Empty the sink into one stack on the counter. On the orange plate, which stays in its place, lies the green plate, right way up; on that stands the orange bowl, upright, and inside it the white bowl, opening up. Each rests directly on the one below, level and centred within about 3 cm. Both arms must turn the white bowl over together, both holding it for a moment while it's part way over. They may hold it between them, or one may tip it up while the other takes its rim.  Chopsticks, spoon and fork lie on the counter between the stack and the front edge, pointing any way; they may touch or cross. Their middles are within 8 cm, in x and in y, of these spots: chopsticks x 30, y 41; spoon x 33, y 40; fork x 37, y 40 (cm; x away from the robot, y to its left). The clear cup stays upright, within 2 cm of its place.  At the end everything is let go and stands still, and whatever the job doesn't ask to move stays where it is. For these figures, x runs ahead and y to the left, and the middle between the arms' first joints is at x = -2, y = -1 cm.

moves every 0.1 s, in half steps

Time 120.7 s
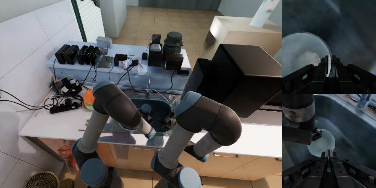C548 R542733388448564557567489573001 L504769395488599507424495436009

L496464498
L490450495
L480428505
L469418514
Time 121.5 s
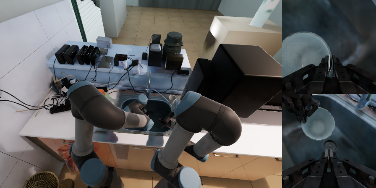C548 R542733388448564557567489573001 L495744399488599506424495436007

L452398523
L440388522
L431380520
L433380520
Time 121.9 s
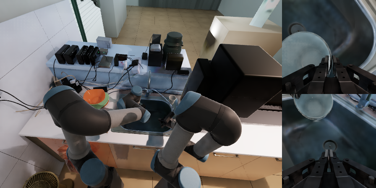C548 R542733388448564557567489573001 L484725402488599506424495436007

L431380520
L430380522
L431382520
L433380520
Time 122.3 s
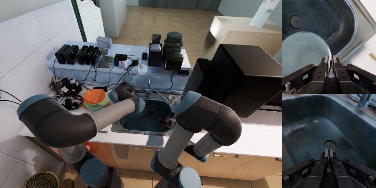C548 R542733388448564557567489573001 L472705405488599506424495436007

L431380518
L431380520
L431382520
L431382520
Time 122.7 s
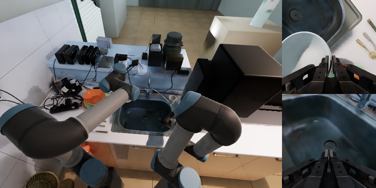C548 R542733388448564557567489573001 L460684408488599506424495436007

L455422511
L480462507
L500494502
L500496502
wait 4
L492500505
L471510516492498496493
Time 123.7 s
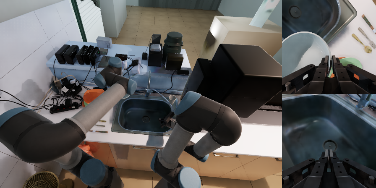C548 R542733388448564557567489573001 L455677410488599507424495436007

L438524534481496489493
L403540550471492480493
L372552558470490472493
L346562558470488464493
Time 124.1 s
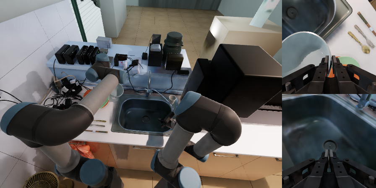C548 R542733388448564557567489573001 L440682417498600493426494433007

L324568555475486458493
L313568546481484455493
L314566532489482455493
L330560519495482460493
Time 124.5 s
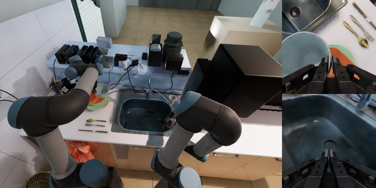C548 R542733388448564557567489573001 L408693426526595482432505427007

L363550509498484468493
L412534502499490478493
L462518500501496490493
L490508499
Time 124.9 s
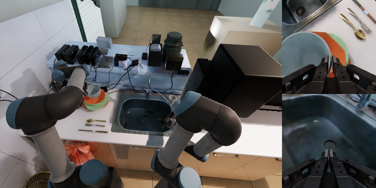C548 R542733388448564557567489573001 L389699427542590485439515422007

L502504500
hold
L502504498
L502504498
L500504498
hold
L500514500
L502526500
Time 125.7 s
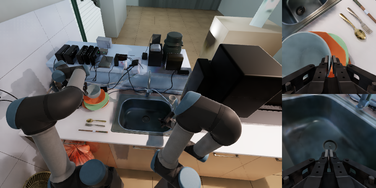C548 R542733388448564557567489573001 L389701427542590485439515422007

L500536500
L500536500
L500526500
L500526500
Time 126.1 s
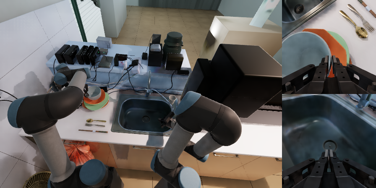C548 R542733388448564557567489573001 L389706427542590485439515422007

L500530500
L500538500
L500536500
L500526500
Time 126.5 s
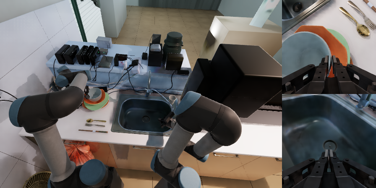C548 R542733388448564557567489573001 L389711427542590485439515422007

L500520500
L500518500
L500518500
L500514500
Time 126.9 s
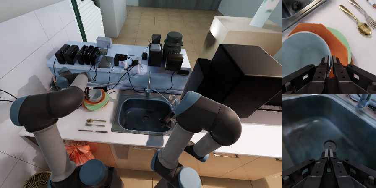C548 R542733388448564557567489573001 L389714427542590485439515422007

L500508498498500500514
L500506498498500500510
L500504500500500500510
hold
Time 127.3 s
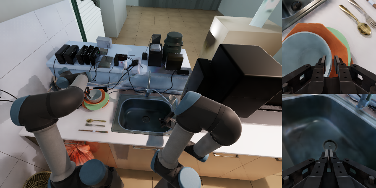C548 R542733388448564557567489573001 L389715427542589484439515422018

hold
hold
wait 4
L490478503
L480456507
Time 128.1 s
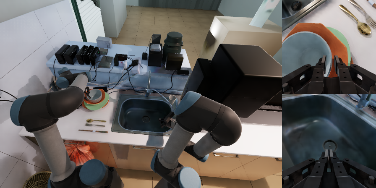C548 R542733388448564557567489573001 L388713427542589484439515422017

L472428492
L472416474
L472408460
L470406462
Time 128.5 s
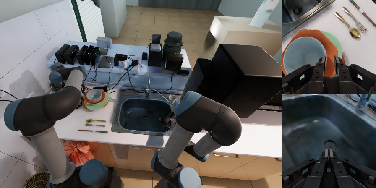C548 R542733388448564557567489573001 L384702424542589484439514422017

L472404462
L472402460
L482434473
L491466487
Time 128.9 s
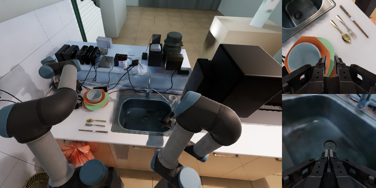C548 R542733388448564557567489573001 L379687417542589484439514422017

L498492500
L498492500
L498494500
hold
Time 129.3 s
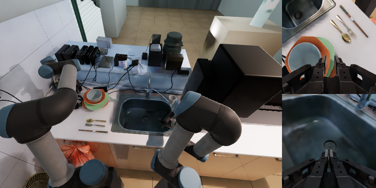C548 R542733388448564557567489573001 L379686417542589484439515422017

hold
hold
hold
R499470490500500500540 L508464470500500500540
R497440480500500500540 L516430439500500500540
